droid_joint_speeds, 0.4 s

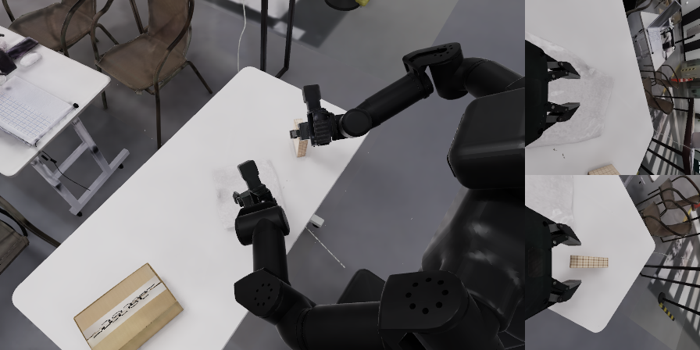R joints -62 -42 96 -96 -124 -23 -76, 508 -243 135, 42 -37 -83, -66 -75 0, 71. L joints -45 21 -76 -69 68 20 29, 553 20 56, 66 -27 -70, -37 -93 0, 50. Camera 146 447 1088, 33 -42 -85, -79 -62 0

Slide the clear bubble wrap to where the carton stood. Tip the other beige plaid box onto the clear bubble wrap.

[0.09, 0.16, 0.02, 0.42, -0.08, 0.04, 0.26, 0.48, 0.05, -0.14, -0.04, 0.31, -0.09, -0.15, -0.15, 0.54]
